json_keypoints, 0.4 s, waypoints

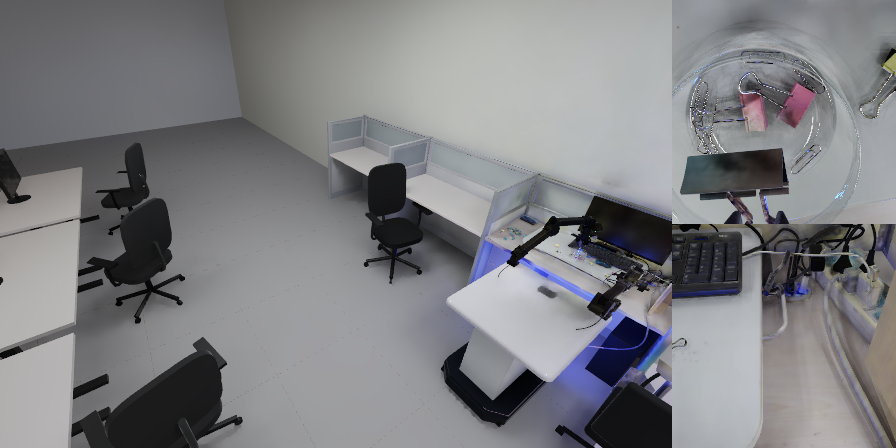R 239 -312 191, 94 -4 -34, -4 -100 0, 70. L 394 52 166, 16 -9 -98, -15 -99 6, 13. Camera -2172 -513 1573, 46 71 -54, 84 -55 0
{"right": {"points": [126.3, -307.6, 230.9, 240.9, -267.1, 190.7, 237.5, -356.6, 190.5]}, "left": {"points": [375.3, 61.9, 284.3, 391.6, 35.1, 167.3, 396.5, 67.9, 165.2]}}

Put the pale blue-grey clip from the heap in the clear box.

{"right": {"points": [126.1, -308.1, 231.7, 240.5, -267.1, 191.3, 237.2, -356.6, 190.3]}, "left": {"points": [394.0, 51.4, 245.3, 398.7, 38.4, 125.7, 401.6, 58.1, 125.3]}}
